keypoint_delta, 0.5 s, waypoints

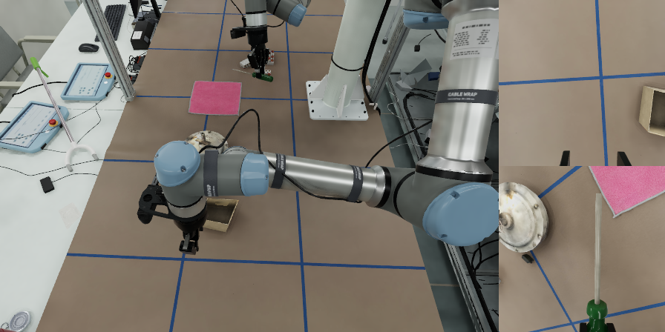R 39 747 978, 9 91 -41, 50 32 81, 23. L -135 710 288, -4 100 -3, 11 4 99, 50. Camera 1002, 0 81 58, 100 0 0

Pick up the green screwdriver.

R477410475508483484499465434 L500499500498500496499500505
